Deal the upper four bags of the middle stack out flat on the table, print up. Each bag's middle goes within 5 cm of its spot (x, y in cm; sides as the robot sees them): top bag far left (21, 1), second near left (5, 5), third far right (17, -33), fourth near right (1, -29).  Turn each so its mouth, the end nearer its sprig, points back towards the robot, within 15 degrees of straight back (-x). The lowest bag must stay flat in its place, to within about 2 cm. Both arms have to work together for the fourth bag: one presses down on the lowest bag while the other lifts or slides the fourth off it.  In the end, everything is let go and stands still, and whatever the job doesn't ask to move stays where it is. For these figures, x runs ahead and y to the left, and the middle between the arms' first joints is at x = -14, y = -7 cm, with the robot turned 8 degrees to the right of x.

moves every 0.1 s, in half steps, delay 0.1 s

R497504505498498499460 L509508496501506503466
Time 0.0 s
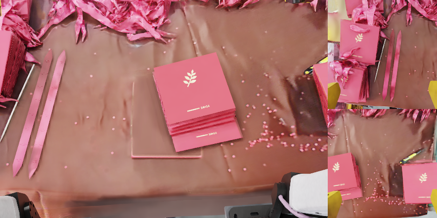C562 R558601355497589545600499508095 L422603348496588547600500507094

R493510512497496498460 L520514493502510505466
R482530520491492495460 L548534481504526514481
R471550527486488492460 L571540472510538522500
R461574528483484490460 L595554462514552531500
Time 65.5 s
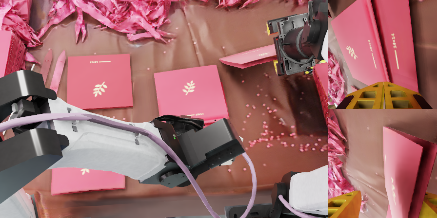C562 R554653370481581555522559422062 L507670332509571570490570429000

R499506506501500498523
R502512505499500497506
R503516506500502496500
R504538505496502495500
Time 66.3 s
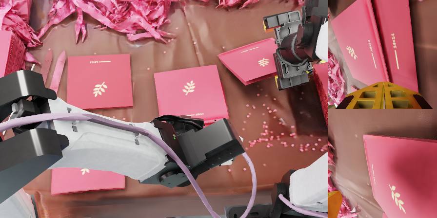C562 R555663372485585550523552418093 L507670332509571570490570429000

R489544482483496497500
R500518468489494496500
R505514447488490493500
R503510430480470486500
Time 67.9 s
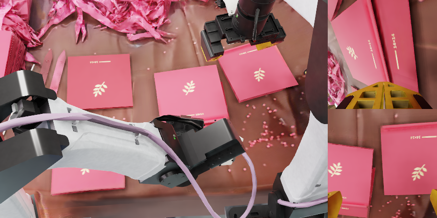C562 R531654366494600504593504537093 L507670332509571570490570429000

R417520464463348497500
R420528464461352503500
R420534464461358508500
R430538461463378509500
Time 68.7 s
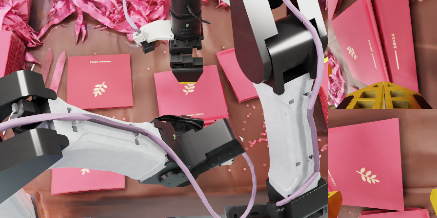C562 R509665365505598480496520598094 L507670332509571570490570429000

R493500464480486503500
R495498468483492502500
R495500468483496502500
R496500466484498500500
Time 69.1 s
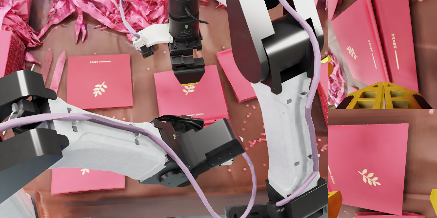C562 R508665365506598480488521597094 L507670332509571570490570429000

R495500468482498499500
R497500469484500500500
R499500477487500499500
R502498485494500499500
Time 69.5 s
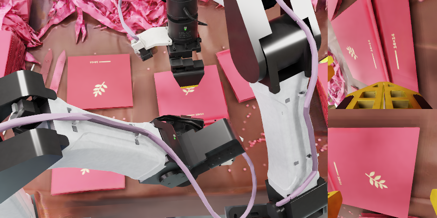C562 R508665362506597474487526596094 L507670332509571570490570429000

R501498494
hold
hold
hold
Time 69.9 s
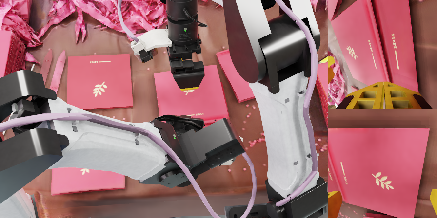C562 R508665360506596472487529595094 L507670332509571570490570429000

hold
R496510507503502502500 L507504504502500497500
R491520511507502504500 L514508512503500495500
R493536508505502503500 L509524512
R496550500 L502536513500498500500
R498550495498502499500 L493538508
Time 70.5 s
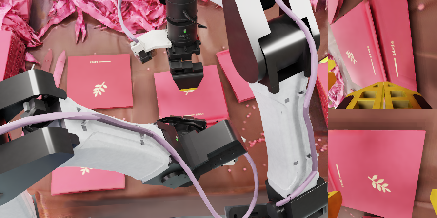C562 R507667361505596474487527595094 L509672333510571570491571430000

R499546493 L488536505498498503500
R498532499 L486524504
R498520499 L491514504
R497512501 L493508505
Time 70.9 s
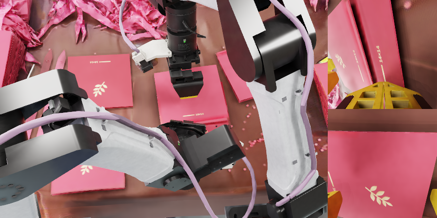C562 R508672360506596472487529595094 L508677333509571570490570430000

R497510501 L491508504
R499510497 L489508503
R501510498 L489508503
R501508498 L490508501
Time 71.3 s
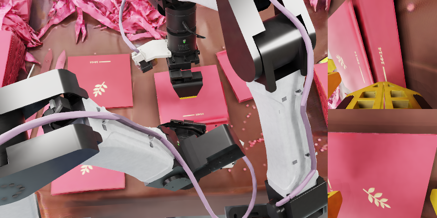C562 R507673360506596473487528595094 L509677333510571570491571430000

L489508499
L489508499
L492508498
L492506498
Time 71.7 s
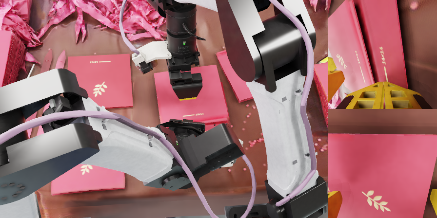C562 R507674360505596473488528595094 L508677334510570570492571430000

L492506498
L492506498
L493506496
L493506496
L495504497
L495504497
L495504497
L495504497
L495504497
L495504497
L495504497
L495504497
L495504497
L495504497
R500500500498500499466 L495504497
R500500500498500499466 L495504497
R500498500498500499482 L495504497
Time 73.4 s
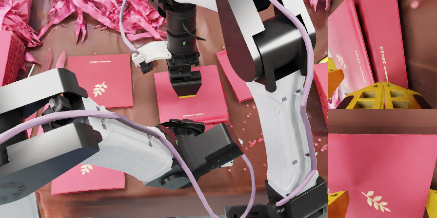C562 R507674360505596474488527596070 L508677334510570570492571430000

R501498494 L497504498
R503498495 L497504498
R503498495 L497504498
R503498495 L497504498
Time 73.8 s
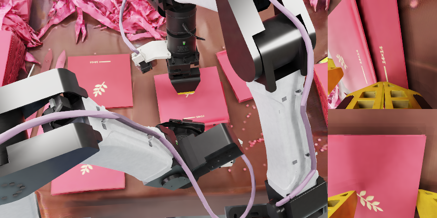C562 R507674360505596474488527596061 L508677334510570570491571430000

R501498494 L497504498
R502488488 L497504498
R504480481 L497504498
R504464477 L497504498
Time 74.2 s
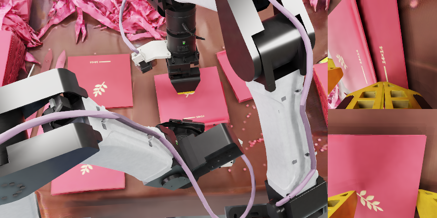C562 R507674360505596473488527595061 L508677334510570570491571430000

R505446471 L497504498
R506422462 L497502498
R507402451 L497504498
R509394436 L497504498
R510396421493500496500 L497504498
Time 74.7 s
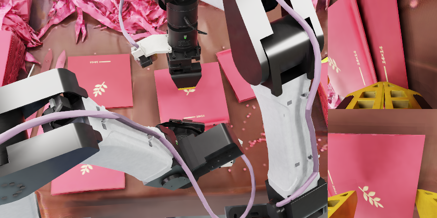C562 R507667360504597476488524596061 L508677334510570570491571430000

R513408408484498496500 L497504498
R516418399476498493500 L497504498
R519440394476500493500 L497502498
R516454399481500496500 L497502498
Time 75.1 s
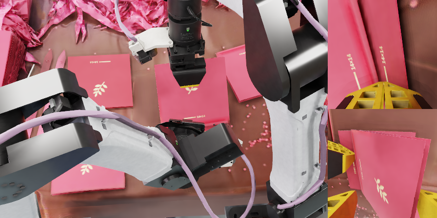C562 R508654350506596472488528595061 L508677334510570570491571430000

R508466438 L497504498
R499472477506502506500 L497504498
R495484502510502506500 L497504498
R493492508510502506500 L497504498
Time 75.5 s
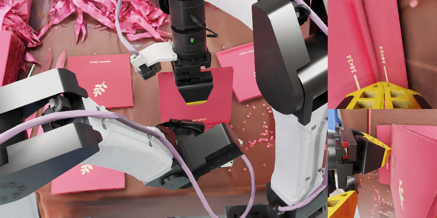C562 R510649339509593463489538592061 L508677334510570570491571430000

R493494508512500507500 L497502498
R492494509512500507500 L497504498
R492494509512500507500 L497504498
R491494511510500506500 L497502498
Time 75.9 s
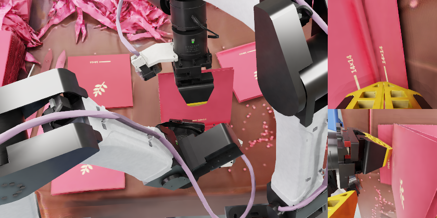C562 R510649339508593464489537592061 L508677334510570570491571430000

R494498510507500504500 L497504498
R497502505 L497504498
R498504503 L497502498
L497502498
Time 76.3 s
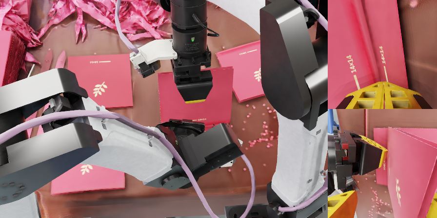C562 R510648340506594467489533594061 L508677334510570570491571430000

L497504498
L497504498
L497502498
R501500498498500499460 L497502498
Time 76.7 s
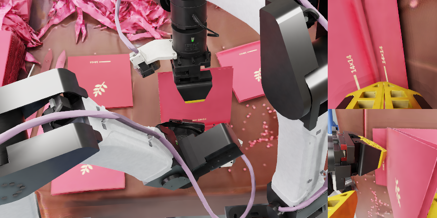C562 R509648340506595468489533594061 L508677334510570570491571430000

R501498498498500499460 L497504498
R501498498498500499460 L497504498
R501496498500500500479 L497502498
R504484500502504497492 L497504498
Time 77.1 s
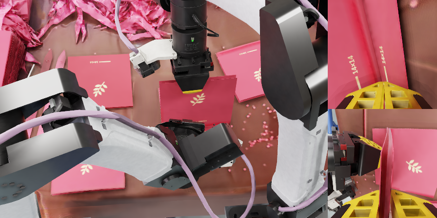C562 R509649341506595469489532594008 L508677334510570570491571430000

R508470493501510494494 L497504498
R517452494510530490494 L497502498
R526434491520550489494 L497504498
R541434493528578484494 L497504498
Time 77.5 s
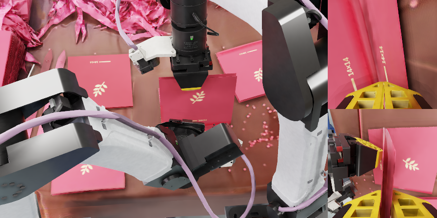C562 R509647341505596471496529596007 L508677334510570570491571430000

R551446499532602479494 L497504498
R565474495531624478494 L497504498
R573492500533640482494 L497504498
R578502496536650486494 L497490498
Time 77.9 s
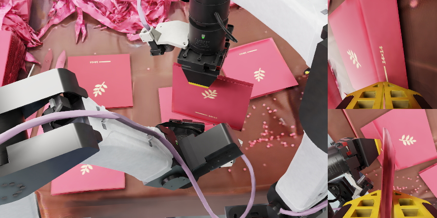C562 R516638337502599484542514590007 L508677334510570570491571430000

R578502496540654490494 L497474498
R573492500543654501494 L490470497496500502500
R569484507545654510494 L487468495493498501500
R567476512546652519494 L477456496485496494500
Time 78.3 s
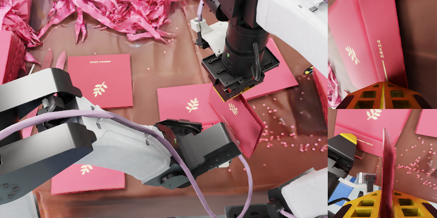C562 R527638332499600498592501540007 L505677333506572569489569428000

R566476514545650526494 L470442497479494488500
R564484513540646532494 L461426508472492484500
R561490514537644540494 L466416520471492479500
R563500515534640545494 L478418543469492478500
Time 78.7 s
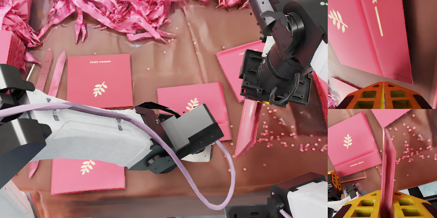C562 R538636329493598519594512470007 L493673332498583556490556418000

R563506515533636551494 L495422562469496478500
R564516518529626551494 L520432583471498479500
R564524518528618548494 L533442592472500480500
R555534520522594538494 L551466596470502483500
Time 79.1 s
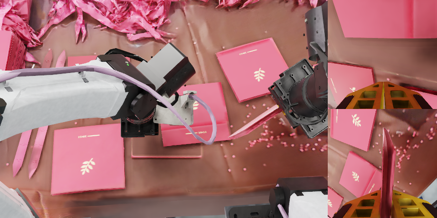C562 R549639327492593537548536420007 L485666341496593537502537407000

R546540519518574529494 L559478595471502486500
R528536523516544516494 L572486592471500486500
R517530526514526508494 L579490588473498487500
R510518527513512501494 L583494577475496488500
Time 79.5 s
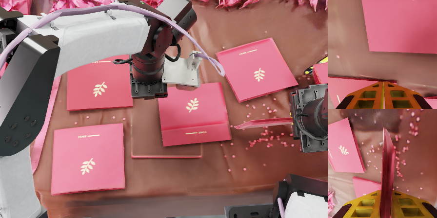C562 R555648325494591541508541409007 L489668354495599516508516402000

R511510525513508498494 L580498566476496489500
R513500526512506495494 L567494545483496490500
R513494526512504495494 L554488531489496491500
R512494523510502494494 L539480517498498492500
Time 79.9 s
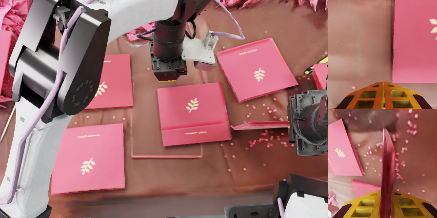C562 R555651325493591542504542409007 L498672363495600499510499401000

R512494523510502494494 L531474518506498490500
R513494521509502496494 L530474520510500490500
R511494520509502496494 L532476525513500489500
R511492518507502495494 L534476529516500488500
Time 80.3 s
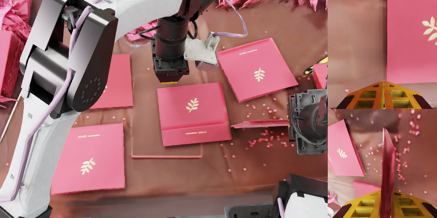C562 R555651326494590543504543410007 L498672361494600493511493401000

R508494514505500496494 L535476531517500487500
R505498507 L533478530516500488500
R504498505 L526482526513500489500
L518488517509500492500
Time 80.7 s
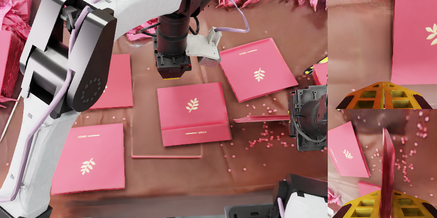C562 R556650328494589546505546411007 L500670364497600496512497401000

L510494506505500496500
L504496500
L502496497
L501496498
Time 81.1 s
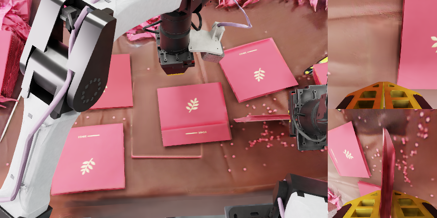C562 R556650328494589546505546411007 L502670366499600499512499401000

L499496497
L498496499
L498496499
L498496499
L498496499
L498496499
L498496499
L498496499
L498496499
L498496499
L498496499
L498496499
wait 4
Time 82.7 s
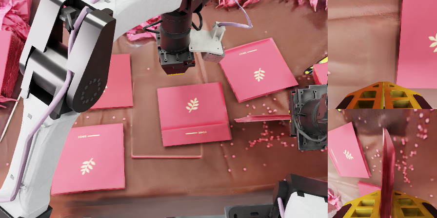C562 R556650328495589545505546411007 L502669365499600499512499401000

hold
hold
R501502503502502501540
R502502505503502499540
R502504505503502499540
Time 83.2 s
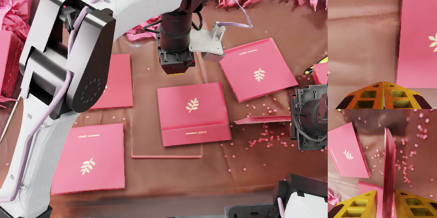C562 R556650328495589545505546411031 L502669365499600499512499401000

R501508507503502499540
R501510507502500501540
R499512506500500500524
R499520502500500500507
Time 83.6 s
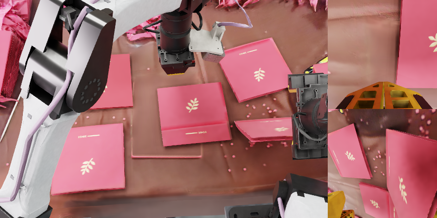C562 R557650329495589546505546412090 L502669365499600499512499401000

R498526499
R501540498498502499500
R502552497
R503562502501504498500 L500504500
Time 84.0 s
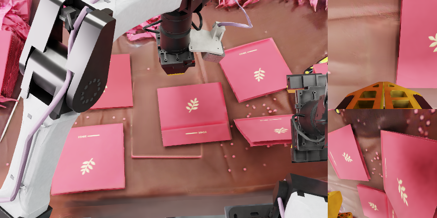C562 R557653329496589545505545411093 L502669365499600499512499401000

R503568506502504497500 L498508499
R494584490491502500500 L499516497
R488596473478498502500 L498524495
R485578462475496504500 L499528497
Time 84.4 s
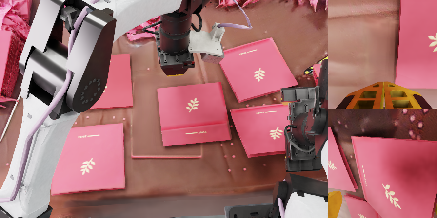C562 R557664327496591541505541409093 L501670365499600498512499401000

R485552457477494503500 L501528498
R495520468493498501500 L503526502
R498512467500502500500 L505524503
R500500475505502498500 L507524504506500497500
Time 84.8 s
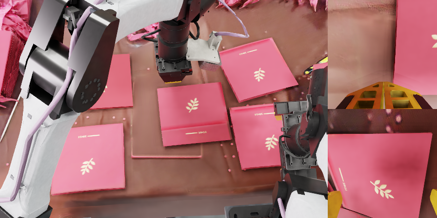C562 R556669323495594534506534406093 L500674363498600497512498401000

R500488484508502498500 L508526502506500497500
R499462502511498497500 L506522501
R503436515518498496500 L510516503
R507406532526498494500 L510508506
